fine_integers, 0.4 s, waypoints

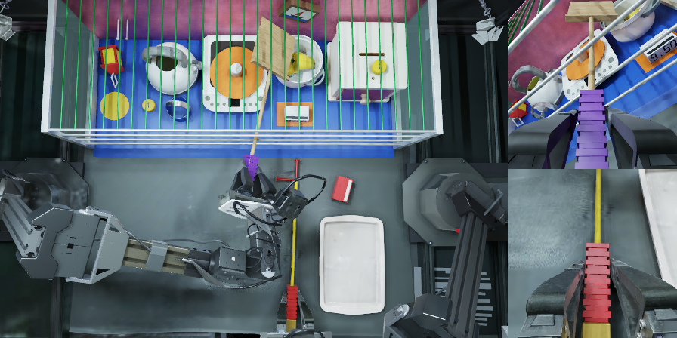R -218 -107 14, 84 1 -54, 1 -100 0, 23. L 71 -9 124, 91 8 -41, -20 -77 -60, 22. Camera -1 -7 853, 9 -2 -100, 0 -100 2
-21762,-10742,1380,-27516,-125,-15123,2332,7136,-938,12393,-22156,7236,-13839,2162

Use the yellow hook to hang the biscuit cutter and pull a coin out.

-21762,-10743,1380,-27514,-116,-15122,0,1240,1327,13453,-26766,4714,-15758,0
